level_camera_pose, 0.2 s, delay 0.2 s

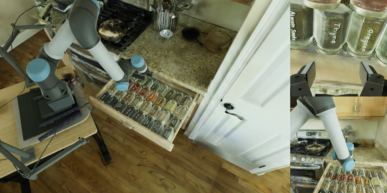R 3 1029 853, 20 91 36, -91 3 41, 56. Camera 1017, -1 84 53, 100 1 0
R501757463520591536409503541056

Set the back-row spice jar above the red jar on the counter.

R507767465524590536416500555056
